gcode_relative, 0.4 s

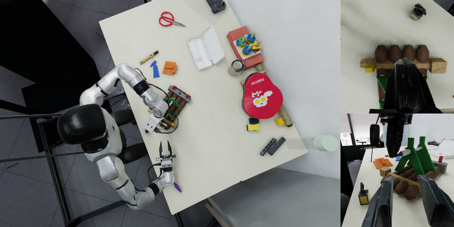R 225 -124 99, 25 96 9, 97 -25 0, 29. L 234 -13 110, -20 -14 -97, -55 84 -1, 0. Camera 240 -160 1040, 7 17 -98, 93 -37 0

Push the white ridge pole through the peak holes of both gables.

T1 G91 G1 X0.0 Y0.0 Z0.0 A0.0 B0.0 C0.0 S29.5
T2 G91 G1 X11.5 Y7.3 Z0.3 A-0.1 B0.0 C-0.1 S0.0
